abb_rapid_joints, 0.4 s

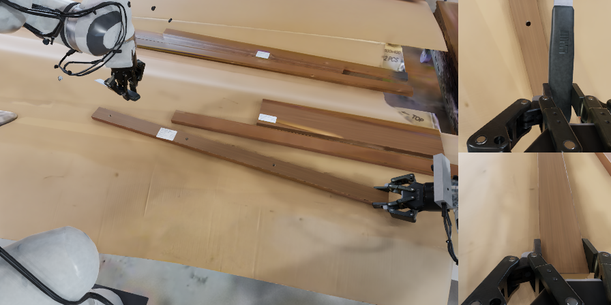R joints 115 -41 -136 -134 40 141 35, 462 -308 15, 10 81 -58, 99 -12 0, 49. L joints 41 22 -32 -116 26 133 104, 587 465 135, 0 13 -99, 93 -37 -5, 27. Camera 0 22 765, 57 12 -82, 22 -98 0
T_ROB_R: MoveAbsJ [114.8,-41.1,-135.9,-134.2,39.7,140.5,35.4], vmax, fine, tool0;
T_ROB_R: g_MoveTo 49.0;
T_ROB_L: MoveAbsJ [41.4,22.2,-32.1,-115.8,26.1,133.5,103.7], vmax, fine, tool0;
T_ROB_L: g_MoveTo 27.1;

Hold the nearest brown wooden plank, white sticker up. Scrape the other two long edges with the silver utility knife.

T_ROB_R: g_MoveTo 9.0;
T_ROB_L: MoveAbsJ [29.6,37.7,-23.1,-104.6,36.4,138.6,83.8], vmax, fine, tool0;
T_ROB_L: g_MoveTo 0.4;
